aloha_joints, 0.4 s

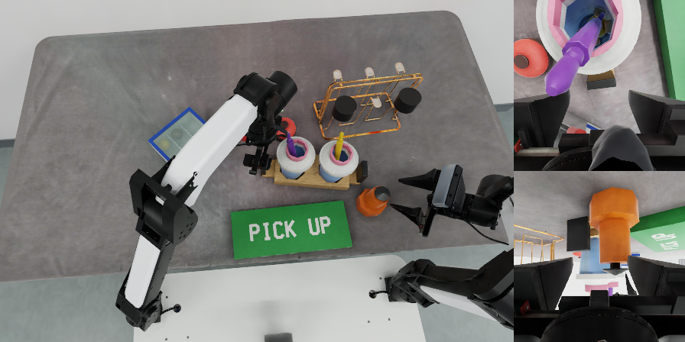R joints -44 82 41 -67 -55 -111, 210 -310 93, 45 72 -54, -84 54 2, 65. L joints -41 130 127 -84 3 -114, 336 -3 111, -2 -7 -100, -95 30 0, 68. Camera 35 33 796, 35 -2 -94, -8 -100 -1
[-0.716, 2.261, 2.218, -1.467, 0.045, -1.982, 0.78, -0.776, 1.428, 0.717, -1.170, -0.964, -1.942, 0.74]

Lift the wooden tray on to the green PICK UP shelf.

[-0.726, 2.277, 2.248, -1.497, 0.025, -2.000, 0.77, -0.441, 1.776, 1.226, -1.319, -0.715, -1.979, 0.75]
